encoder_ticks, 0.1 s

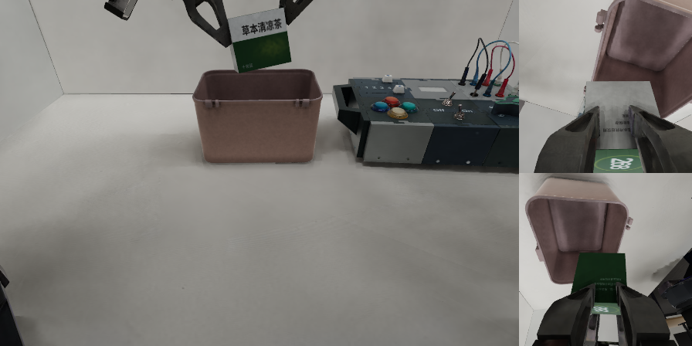R joints 19 31 -24 -150 -87 -77, 428 -26 238, -23 45 -86, -97 -13 19, 24. L joints -15 19 2 145 -70 73, 406 71 218, -10 -55 -83, 96 18 -23, 24. Camera -99 10 327, 81 1 -59, 1 -100 -1
2266,2399,1774,336,1061,1169,24,1872,2269,2066,3692,1257,2875,24

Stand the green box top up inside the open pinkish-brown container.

2318,2408,1730,258,1080,1203,24,1815,2284,1980,3776,1246,2826,24
